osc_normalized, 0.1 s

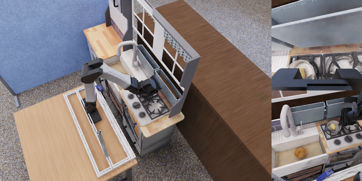R 370 -99 44, 69 15 -71, -1 -98 -22, 26. Camera -66 -733 1209, 27 50 -83, 88 -47 0

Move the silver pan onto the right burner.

[-0.002, -0.001, 0.005, 0.000, 0.000, 0.000, 0.25]
